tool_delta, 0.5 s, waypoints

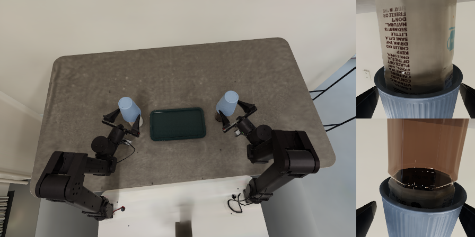R 207 736 357, -57 -1 82, -82 6 -56, 87. L -222 735 330, 38 1 92, -92 -3 38, 87. Camera 867, -1 92 38, 100 1 0

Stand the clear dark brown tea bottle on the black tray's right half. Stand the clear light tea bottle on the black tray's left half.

R498502437498511484501 L500499436502510516501
